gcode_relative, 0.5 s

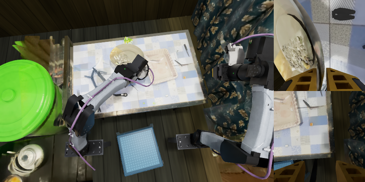R 276 -357 313, 46 0 -89, 0 -100 0, 34. L 403 34 116, 56 7 -82, -83 0 -57, 7. Camera 32 5 876, 31 -1 -95, -6 -100 -1

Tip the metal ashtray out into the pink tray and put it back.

T1 G91 G1 X0.0 Y0.0 Z0.0 A0.0 B0.0 C0.0 S34.8
T2 G91 G1 X-37.6 Y-54.1 Z-0.8 A-1.5 B0.6 C-12.2 S0.0
